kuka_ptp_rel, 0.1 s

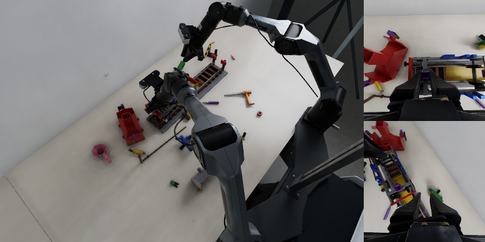R joints 10 138 -130 22 66 -54, 552 -134 151, 33 42 -85, 84 -55 5, 23. L joints -27 132 -107 12 49 -33, 499 83 97, 43 -2 -90, -3 -100 0, 20. Camera 103 413 797, 34 -40 -85, -76 -65 0

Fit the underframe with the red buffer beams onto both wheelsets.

R: GRIP(23.0)
L: PTP_REL {A1 -0.05, A2 0.06, A3 0.26, A4 0.08, A5 -0.26, A6 -0.18}
L: GRIP(0.0)
